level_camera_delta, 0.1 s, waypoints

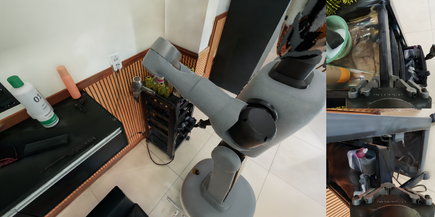R 292 1154 834, -67 70 22, 56 69 -46, 0. L 147 760 816, -1 88 48, 70 35 -62, 23. Camera 785, 0 74 68, 100 -1 0

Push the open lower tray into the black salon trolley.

R486501512501500501500 L499505496498500500498
